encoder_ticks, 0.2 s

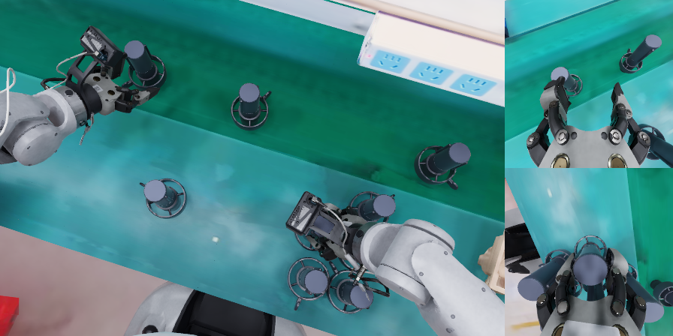R joints -43 -32 25 -117 -35 -20 55, 325 -108 140, 12 48 -87, 97 -24 0, 52. L joints 149 40 -99 -100 -18 2 33, 495 317 189, 77 -36 -53, -43 -90 0, 79. Camera 231 -3 942, 20 6 -98, 30 -95 0
1554,1681,2332,716,1648,1825,2676,52,3747,2509,919,916,1847,2068,2426,79

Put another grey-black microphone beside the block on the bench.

1554,1681,2332,716,1648,1825,2676,25,3762,2506,908,951,1824,2056,2418,80
